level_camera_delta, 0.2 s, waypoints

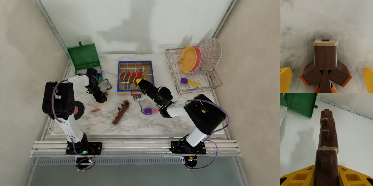R 3 633 449, -74 -13 65, -11 -94 -32, 22. L -254 834 468, 21 97 12, 51 0 -86, 86. Camera 854, 2 86 51, 100 -2 0

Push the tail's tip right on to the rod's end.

R500500500500500500478 L506512493499501500501
